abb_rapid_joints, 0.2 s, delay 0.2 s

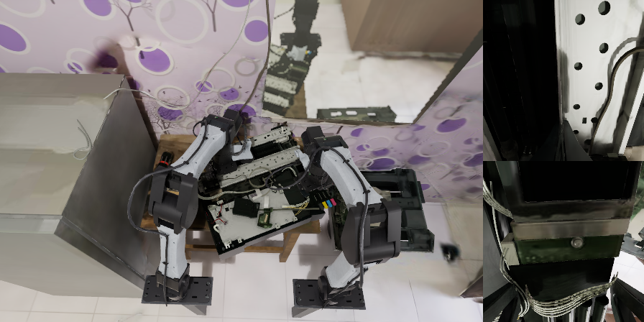R joints 11 94 77 -72 7 -11, 293 -195 125, 3 -12 -99, 37 -92 12, 74. L joints -20 113 99 -74 -2 48, 361 105 115, 4 2 -100, -92 -38 -4, 2. Camera -136 25 965, 53 2 -84, 3 -100 -1
T_ROB_R: MoveAbsJ [10.9,94.4,77.1,-72.1,7.1,-11.1], vmax, fine, tool0;
T_ROB_R: g_MoveTo 73.9;
T_ROB_L: MoveAbsJ [-19.9,113.1,98.6,-73.9,-1.8,47.8], vmax, fine, tool0;
T_ROB_L: g_MoveTo 1.9;

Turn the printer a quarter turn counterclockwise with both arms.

T_ROB_R: MoveAbsJ [7.6,107.8,90.6,-72.4,6.6,-37.9], vmax, fine, tool0;
T_ROB_R: g_MoveTo 33.8;
T_ROB_L: MoveAbsJ [-23.2,105.2,84.7,-72.0,-1.1,21.8], vmax, fine, tool0;
T_ROB_L: g_MoveTo 0.0;
